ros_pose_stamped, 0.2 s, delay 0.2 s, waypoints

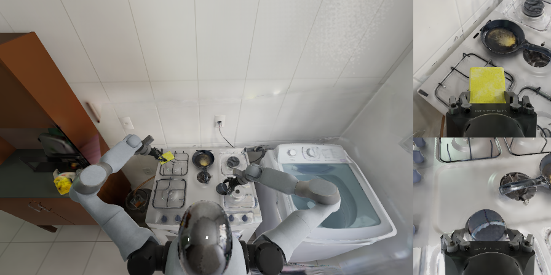R 440 -112 53, 9 56 -82, 99 -15 0, 82. L 619 293 175, 31 -43 -85, -82 -57 -1, 65. Camera -117 -5 1136, 70 0 -72, 0 -100 0
right_pose: {position: {x: 0.4402, y: -0.1124, z: 0.0530}, orientation: {x: -0.725, y: -0.622, z: -0.227, w: 0.193}}
right_gripper: {position: 0.0819}
left_pose: {position: {x: 0.6194, y: 0.2929, z: 0.1752}, orientation: {x: 0.852, y: -0.446, z: 0.245, w: 0.125}}
left_gripper: {position: 0.0646}

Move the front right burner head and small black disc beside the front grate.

right_pose: {position: {x: 0.4396, y: -0.0473, z: 0.0517}, orientation: {x: -0.719, y: -0.626, z: -0.229, w: 0.196}}
right_gripper: {position: 0.0652}
left_pose: {position: {x: 0.6198, y: 0.2922, z: 0.1754}, orientation: {x: 0.852, y: -0.445, z: 0.246, w: 0.126}}
left_gripper: {position: 0.0614}
